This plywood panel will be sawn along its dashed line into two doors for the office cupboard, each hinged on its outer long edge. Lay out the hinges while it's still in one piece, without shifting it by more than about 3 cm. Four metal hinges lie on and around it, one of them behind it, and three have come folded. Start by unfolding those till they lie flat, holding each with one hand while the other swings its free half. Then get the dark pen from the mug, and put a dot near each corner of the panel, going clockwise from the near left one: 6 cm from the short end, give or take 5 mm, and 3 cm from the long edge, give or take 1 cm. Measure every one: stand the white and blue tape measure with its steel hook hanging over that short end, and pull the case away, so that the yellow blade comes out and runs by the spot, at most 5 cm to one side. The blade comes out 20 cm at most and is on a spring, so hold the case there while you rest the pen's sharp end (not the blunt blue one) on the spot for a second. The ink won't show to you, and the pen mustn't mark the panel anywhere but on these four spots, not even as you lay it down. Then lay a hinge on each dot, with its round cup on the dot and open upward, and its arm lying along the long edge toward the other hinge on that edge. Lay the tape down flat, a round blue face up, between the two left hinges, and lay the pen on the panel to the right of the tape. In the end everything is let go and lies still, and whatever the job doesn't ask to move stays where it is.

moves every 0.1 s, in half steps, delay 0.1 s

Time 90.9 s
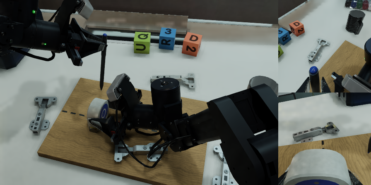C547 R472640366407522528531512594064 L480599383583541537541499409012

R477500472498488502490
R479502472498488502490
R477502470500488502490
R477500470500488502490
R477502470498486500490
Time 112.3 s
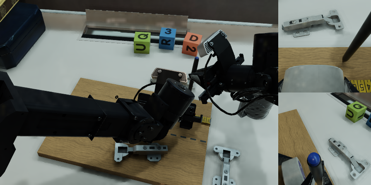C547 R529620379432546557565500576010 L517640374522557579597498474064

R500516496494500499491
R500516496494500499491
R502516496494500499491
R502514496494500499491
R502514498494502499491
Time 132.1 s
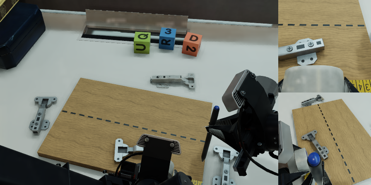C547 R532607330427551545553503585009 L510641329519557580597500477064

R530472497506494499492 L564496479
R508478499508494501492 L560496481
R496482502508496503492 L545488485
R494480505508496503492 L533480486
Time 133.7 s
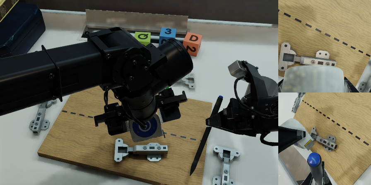C547 R531615339429563531570567525009 L497621347508597525594485529064

R487536528431552512492 L437520545443454476490
R487536526431554510492 L441532547447452474490
R487536528432556508492 L445538548448450470490
R487538528434556505492 L447536550450448467490
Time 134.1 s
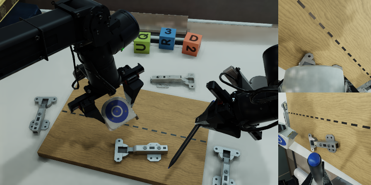C547 R527621344432569524564572472009 L483629356518598492577490563064

R487538526434556503492 L449534552454448465490
R487538526436558501492 L451532550456448463490
R489536525437560499492 L464526540464456468490
R489536525437560497492 L477522533473466471490
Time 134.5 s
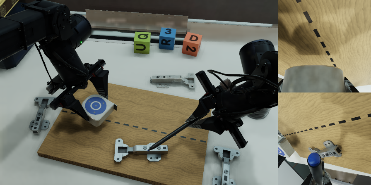C547 R523628349437576516545553428009 L470639366541588475550501587064

R489538525439562495492 L498512516488482479490
R489538523441562492492 L509506507496492486490
R489538523445562492492 L514506502501498492490
R490540521449560490492 L514508502501500494490
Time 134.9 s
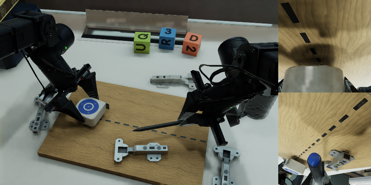C547 R520634354443582509515521403009 L468643368549583473542504591064

R494544515461548490492 L512512503
R499548510471534491492 L512512503
R503542508485520494492 L510506503503500494490
R505536508495510494492 L510504503
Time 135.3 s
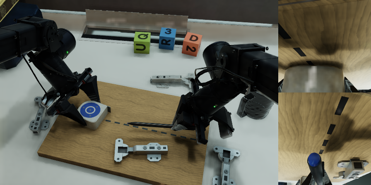C547 R518642356448585504493500400009 L469646368551582473542504591064

R504524504 L506502503
R506518501 L504502504
R506510501 L504502504
R506506501 L504502504
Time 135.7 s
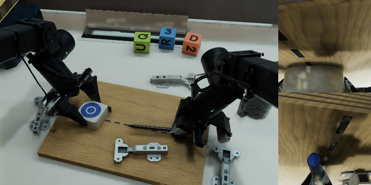C547 R518645356448585505492500400009 L469646368552581473542504591064

R506506501 L506502503
R506506501 L506502503
R506506501 L504502504
R504504500 L504502504
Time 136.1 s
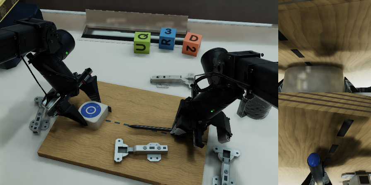C547 R519645356449586505491500400009 L469646368552581473542504591064

L504502504
L504502504
L504502504
L504502504
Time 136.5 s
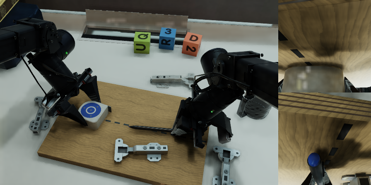C547 R519646356449586505491500400009 L469646368552581473542504591064

R500500500500500500522 L504502504504502502525
R500498500500500500522 L504502504504502502525
R500498500500500500516 L504502502504502502521
L502496500
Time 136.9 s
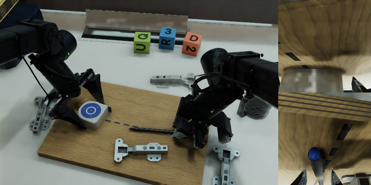C547 R519646356449586505491500400030 L470647368551582474543502590087

R500494500 L498490502
R502488502502500500500 L496488502
R506468501 L494472503
R510450501504500500500 L490460503
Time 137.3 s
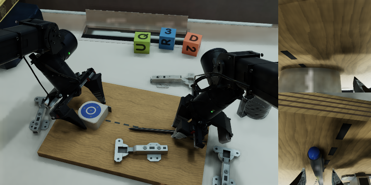C547 R519645356450586505491500400030 L470646368551582474543502590087

R514442502506494499500 L488436501504502502500
R519448504506490495500 L488418497508506503500
R522450516515478488506 L502420478519522510460
R523450528526466483506 L512436460524536515460
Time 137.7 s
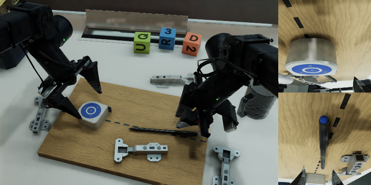C547 R521634358451587507497506400032 L468634369548585477546498589074

R523468540536452476500 L528464441533552525462
R523486546539444472500 L533480434539558528482
R524502552540438465500 L535492432544562529493
R526508553540436463500 L535496438547564529500
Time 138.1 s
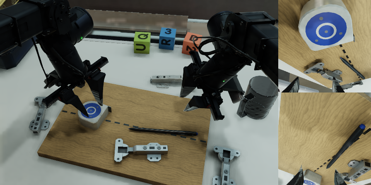C547 R525630367462591515530527409035 L474629355524595483575493566037

R524510556540434461500 L534500442549562527500
R523510560538434460500 L536498444551562525500
R523508564538434458500 L538496445551560523500
R523508562535436456500 L538494447551558523500
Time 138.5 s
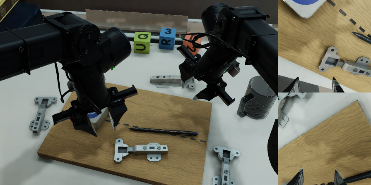C547 R529632376475594523565534432035 L480630344507600502594493533037

R525506562533436454500 L532498460540546520500
R523506564531436452500 L523502471532536517500
R523506564527440453500 L511502491521520510500
R523504560523442453500 L504496502513510505500
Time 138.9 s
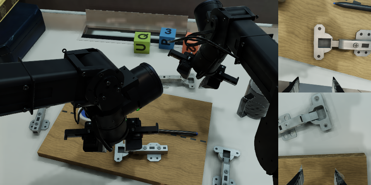C547 R533635388491593534594519473035 L486632334498597523600501502037

R517502546518456462500 L503492508506504499500
R514500533513468470500 L499492506
R506496521508484485500 L499492506
R503494512505492493500 L499494506
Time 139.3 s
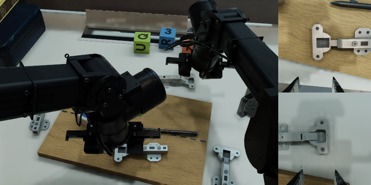C547 R536636394499592540600503496035 L486631334498597525600501501037

R503494508 L500494504
R503496506 L500496504
R503496506 L500496502
R503496506
